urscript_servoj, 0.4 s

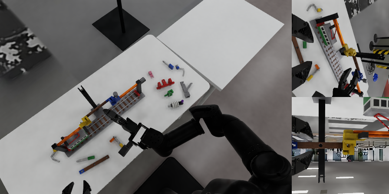R joints 141 -151 -92 -94 21 55 -29, 592 -43 173, 97 25 -1, 1 -1 100, 27. L joints -42 104 -70 -142 81 10 8, 394 227 270, 67 -49 -56, -59 -81 1, 38. Camera 242 6 1053, 28 -27 -92, -69 -72 0
servoj([2.4616, -2.6309, -1.6088, -1.6442, 0.3749, 0.9583, -0.5054]) # right
rq_move(175) # right
servoj([-0.7320, 1.8103, -1.2299, -2.4852, 1.4166, 0.1706, 0.1387]) # left
rq_move(140) # left

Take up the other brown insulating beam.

servoj([2.4769, -2.4850, -1.6429, -1.8575, 0.3455, 0.9861, -0.4715]) # right
rq_move(171) # right
servoj([-0.7505, 1.7226, -1.1484, -2.4451, 1.3932, 0.3594, 0.1028]) # left
rq_move(139) # left
